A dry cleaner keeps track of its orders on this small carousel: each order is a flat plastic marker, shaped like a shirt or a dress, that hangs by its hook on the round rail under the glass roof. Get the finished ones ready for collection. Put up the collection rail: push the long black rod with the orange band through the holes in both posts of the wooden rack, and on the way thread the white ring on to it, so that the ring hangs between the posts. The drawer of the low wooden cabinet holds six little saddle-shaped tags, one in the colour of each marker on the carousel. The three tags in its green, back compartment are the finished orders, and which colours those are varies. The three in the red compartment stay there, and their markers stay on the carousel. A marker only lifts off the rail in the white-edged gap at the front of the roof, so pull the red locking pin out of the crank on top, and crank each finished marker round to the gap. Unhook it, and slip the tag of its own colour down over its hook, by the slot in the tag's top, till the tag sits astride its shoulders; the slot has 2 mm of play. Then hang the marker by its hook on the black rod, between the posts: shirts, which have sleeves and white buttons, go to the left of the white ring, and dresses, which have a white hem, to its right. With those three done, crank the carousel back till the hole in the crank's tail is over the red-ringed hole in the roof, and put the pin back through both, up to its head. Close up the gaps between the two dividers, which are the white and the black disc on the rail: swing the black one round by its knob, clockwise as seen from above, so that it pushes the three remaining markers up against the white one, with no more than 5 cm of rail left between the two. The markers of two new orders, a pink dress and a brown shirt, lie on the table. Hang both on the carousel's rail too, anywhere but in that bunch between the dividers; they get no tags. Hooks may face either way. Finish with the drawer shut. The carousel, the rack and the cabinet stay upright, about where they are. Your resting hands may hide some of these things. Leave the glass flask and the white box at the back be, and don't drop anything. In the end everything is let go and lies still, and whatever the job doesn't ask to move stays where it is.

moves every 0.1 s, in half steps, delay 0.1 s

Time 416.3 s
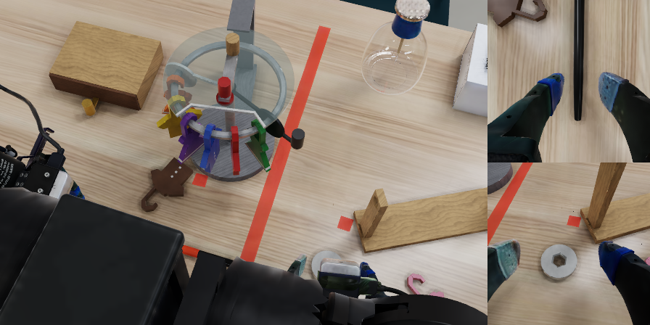C563 R525692309515541590599496485067e518632223 L441697324559580493471514405032e401615293

R498518501499500504500 L500498506
R494518502500500506500
R496514501e513506509
R498508501e514504506
R496504499
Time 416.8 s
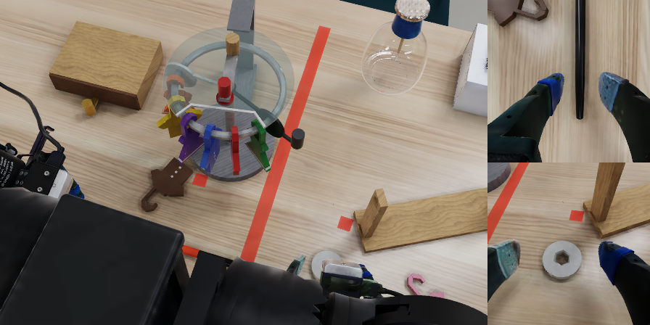C563 R524695310515542590599501483067e518633226 L441697325559581494470514406032e401614294

R499504498
hold
R501514502 L497512503
R503524503 L494522508
R502526506 L494524508
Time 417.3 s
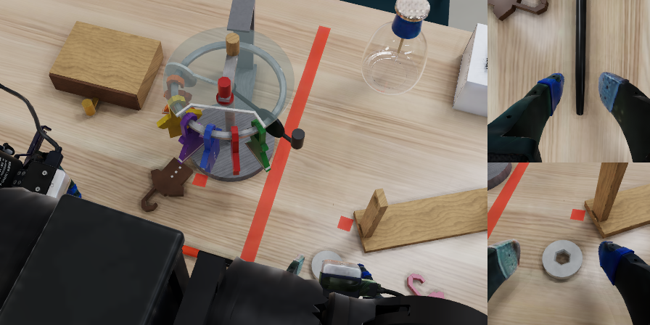C563 R525697310514542590599500485067e520634227 L439698326558581494471514405032e402615294

R499516502 L506514505
R495512506 L504512501
R495514506 L504514501
R494516508 L504518499
R494514508 L506518498
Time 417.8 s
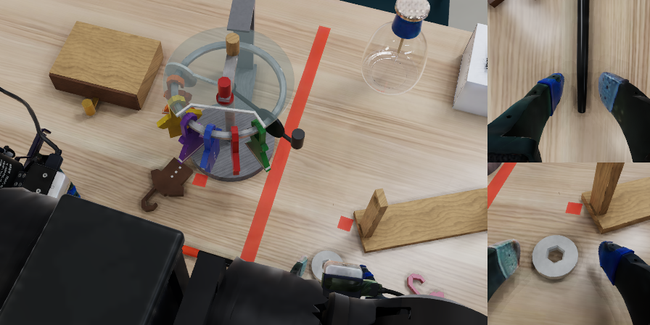C563 R526701311514542590599499485067e520636231 L438702327558581495471514405032e404618296

R494514508 L506516498
R495512506 L506512498e507502510
R494508502499500502460e509502508 L506508498500500500468e503498510
R492502500499500502460e509500503 L503506497501500502468
R494500502500498500460 L500504500501500502481
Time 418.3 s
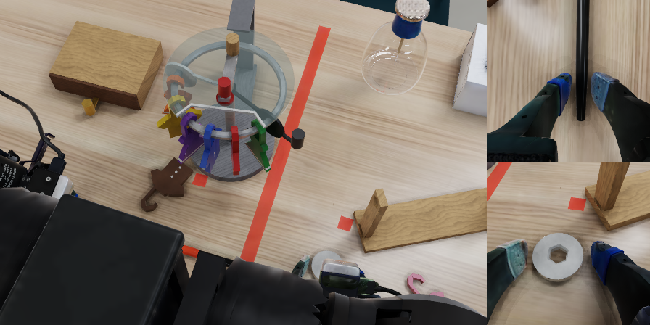C563 R525703312514542590599501484048e520637234 L439704326559580494472514405015e406619297

R502500501499500498460 L498504501501500502490
R500500500499500498460 L499504498501500502490
R499500498500500500460 L502502499501502502490
hold
hold
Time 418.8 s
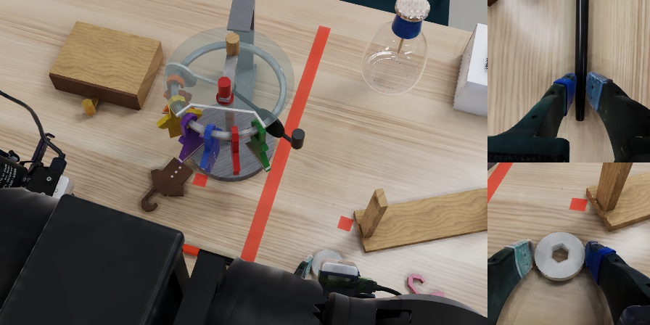C563 R525703313514542590599500484043e521637233 L439704327559581495472514405010e406618297

L498504499
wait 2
R508464498506492498490 L515462487500492500490
R518428497511486496490 L531422478500486500490
R527436492515482493490 L544418459496480495490
R525462492517482495490 L542442452497476497490
R531478491517482493490 L548460444495476497490
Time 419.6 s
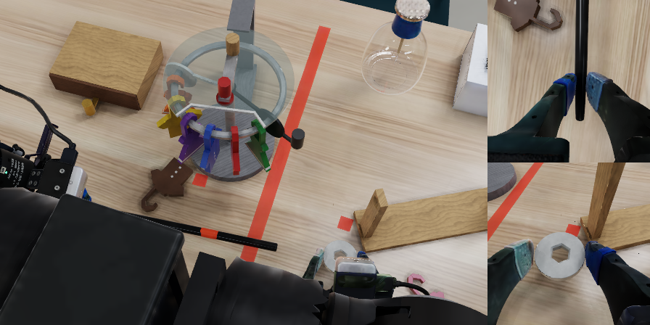C563 R528693312506534594600499494043e527634228 L445694325557582504483517403010e399611292

R520490492509490495490 L535472456492486494490
R522490495509490495490 L536470462494486495490
R522482497515486495490 L543466468499478498490
R534480494517482493490 L563454453496476493490
R522488497511488495490 L541470462494486494490
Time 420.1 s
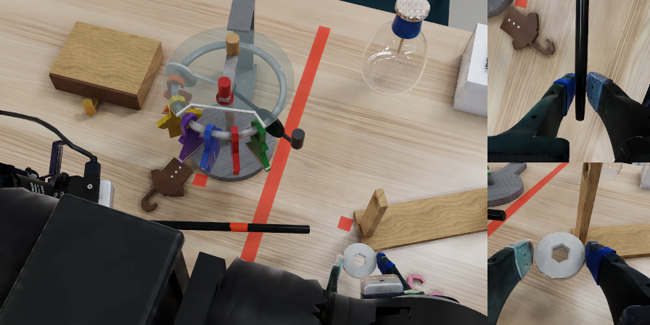C563 R533689310495523597600494506043e533632228 L455687317555582515501517401010e395605289

R522488497511490495490 L538474467496488493490
R520484498513486496490 L537474476501482496490
R524486497511486495490 L545470469498484492490
R520488498509490495490 L539474471496488493490
R510492499508492498490 L529482479496492493490
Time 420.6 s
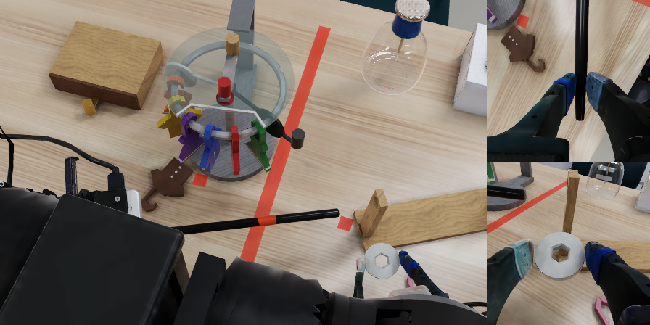C563 R538685309485514598598489516043e538632231 L463681311553582523515517403010e395606286

R510492497508492498490 L529488487496496493490
R512490498510490497490 L526494496
R514490498508490498490 L529492499500500494490
R515492500508492498490 L528490502500500494490
R512492498508492498490 L527490500500500494490
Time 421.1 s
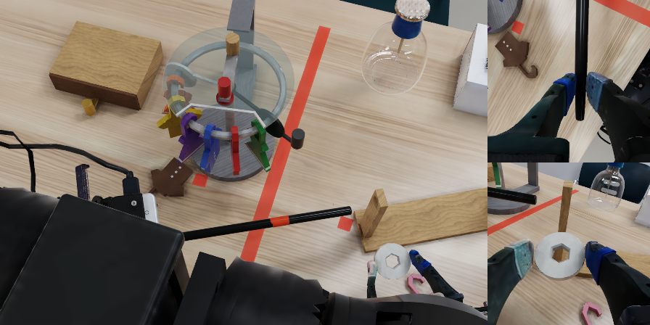C563 R541683308478507597596485523043e541632233 L467681309552582523518515403010e396609285

R512492498508492498490 L526492503500500494490
R512492498505494496490 L527492500500500494490
R508494500 L521492500500500494490
R502496501 L515492500500502494490
L509492501
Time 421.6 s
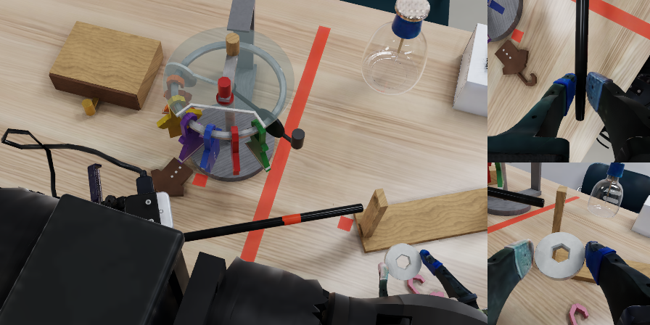C563 R543682307474504596595482526043e543632236 L471680309552582523519515403010e397612285

L508494500
L506494500
L506494500
L506496500
L504496501
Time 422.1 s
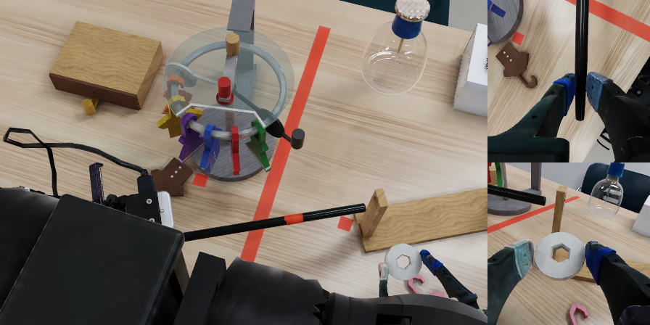C563 R543682307474504596595482526043e543632236 L471680309553582523519515403010e397612285

hold
hold
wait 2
L506498500500498500490
L511494501
L511494501500498500490
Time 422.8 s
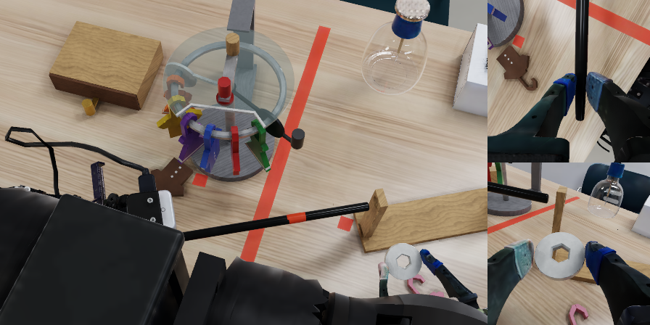C563 R543682307474504596595482527043e543632236 L472679309554581523519515403010e397612285

L506496500
hold
hold
hold
hold
L501504504
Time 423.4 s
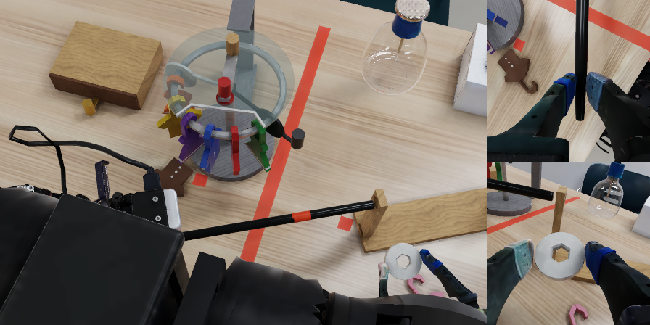C563 R543682307474504596595482527043e543632236 L473678309554581523519515403010e398613285

L504506505
L502504506
L499504502
hold
L498504501
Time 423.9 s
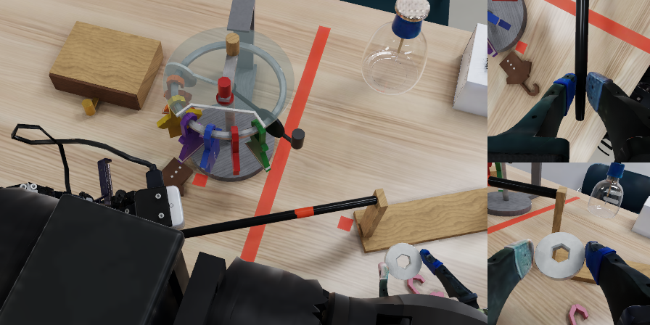C563 R543682307474504596595482527043e543632236 L474678310554581524520516403010e398614285

hold
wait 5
L499504498
L499508496
L501506498
L506502500
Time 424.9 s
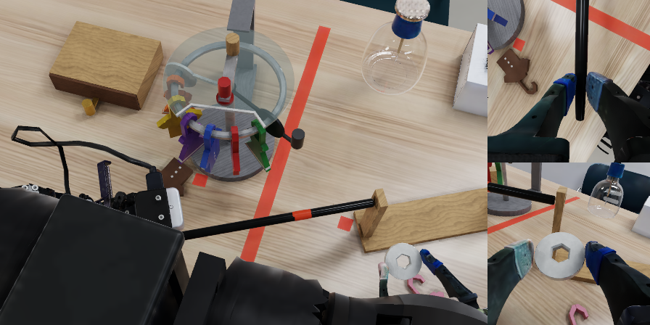C563 R543682307474504596595482527043e543632236 L474680310553581523520515403010e399614285

L509500501
L509498503
L505498503
L505498503
hold
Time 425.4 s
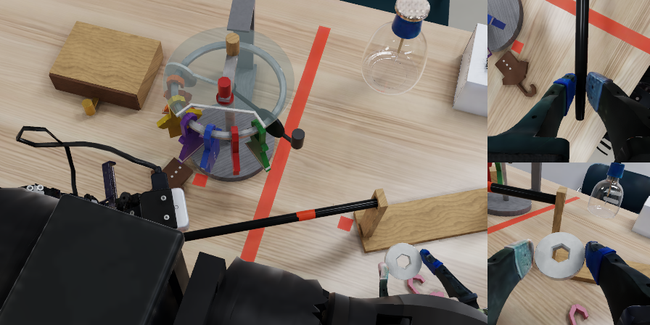C563 R543682307474504596595482527043e543632236 L475680310553582523520515403010e399616285

hold
hold
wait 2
R507500508499500484490 L502500501
R512500517497502470490 L506498500
R517498520495504462490 L508498500
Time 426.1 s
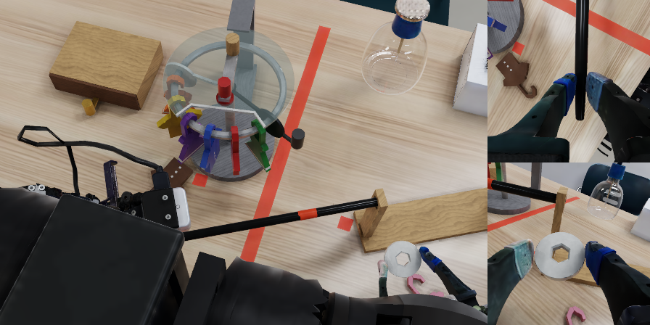C563 R543682308474504596594479527043e543632236 L475680310553581523520515403010e400616285

R517498516492504461490 L509498501
R515498514492502461490 L509498501
R515498516494502460490 L509498501
R516498518494504460490 L509498501498500501490
R518498518495504462490 L509498501
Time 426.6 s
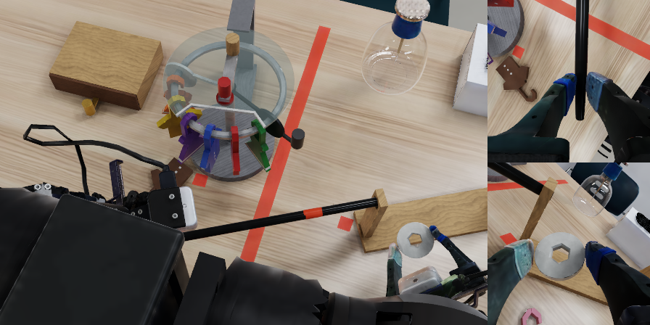C563 R547681314480517596582450526043e546629233 L477680310553581524520515403010e401617285

R518496518495504462490 L509496501
R518498518492504461490 L508496500
R515498516492504461490 L508498500
R513500515495504462490 L509498501
R514500517495502462490 L509496501500498500490
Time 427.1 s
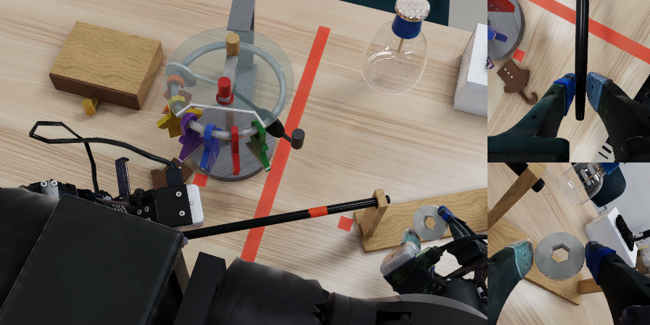C563 R552681319493529596559424527043e549627232 L479679311553582523520515403010e402619285

R514498519493502462490 L509496501
R517492522496504459490 L510496499
R517492522496504459490 L511496501
R515496521495504462490 L511496501
R515494523495504462490 L509496501500500500490
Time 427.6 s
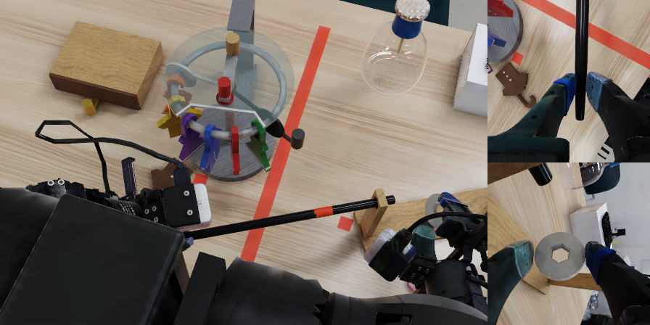C563 R556681324507535594530410531043e550627234 L480679311552582523520514403010e403621285

R515494523495504462490 L509496501
R515496523495504464490 L509496501
R511496522496504468490e488514514 L529498506
R509498516498502471490 L544498507
R512498511497504478490 L551496509
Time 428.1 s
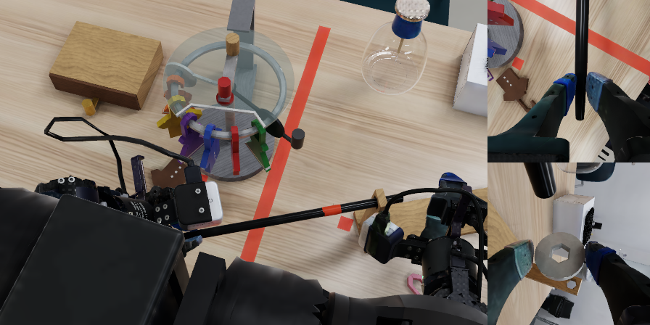C563 R559680329520534592501406535043e549628237 L484679311552583523520514403010e406624286

R511498507498504486490 L533496507
L525496507
R498504499 L523498506
L525498505
L522498504
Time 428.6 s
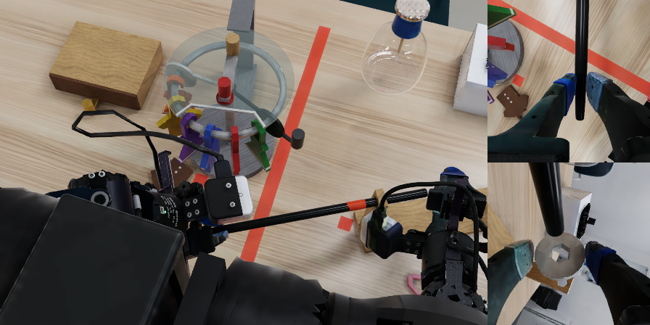C563 R561679330524534591493407536043e549629238 L491679313552582523521514403010e412629287

L518498505
L518498505
L518498503
L516498504
L509500501
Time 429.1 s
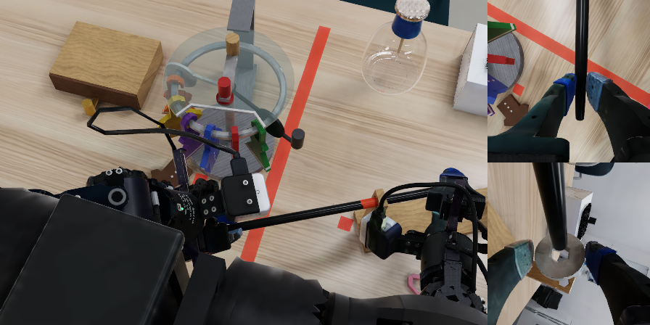C563 R561680330524534591493407536043e549629238 L495679313552582523520514403010e416631288

L504500501
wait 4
R500498500 L502500501
R499496498 L507502502
L513500502
L516500504
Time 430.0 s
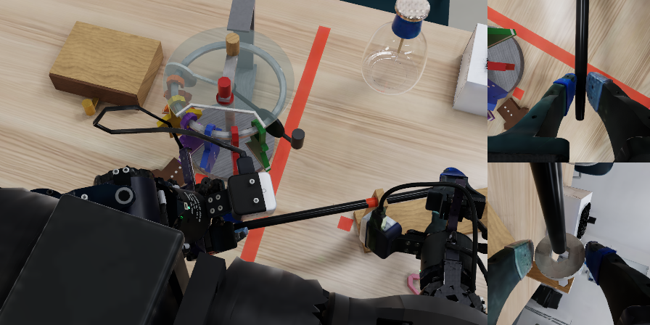C563 R561679330524533591493407536043e549629238 L497679314552582523520514403010e417632288

L516498504
L515498502
L515498502
L514500504
L509500501
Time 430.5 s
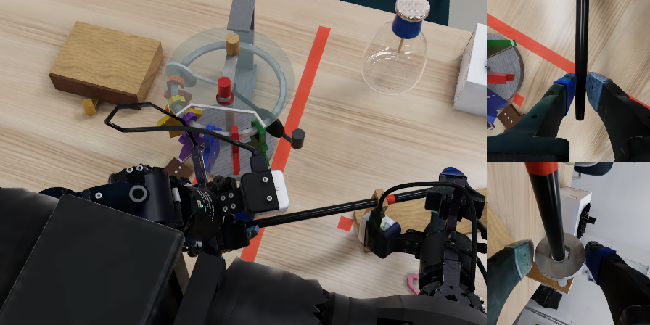C563 R560679330524533591494407536043e549629238 L500679314552582523521514403010e420634289

hold
hold
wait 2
R499502498 L525500505
L547498511501500502490
L560494511
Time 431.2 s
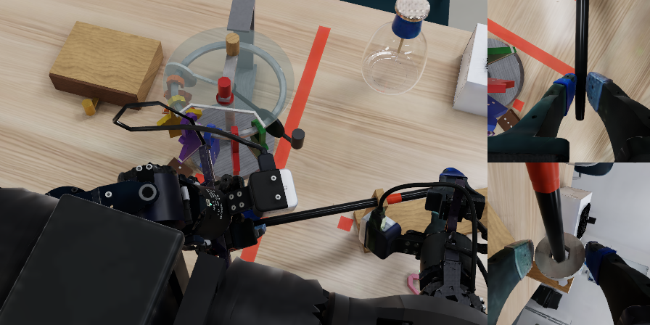C563 R561679330524534591493407536043e549629238 L503679315552582523521514403010e423635289

L554494511
L544496507
L527496506
L522496504
L520498504
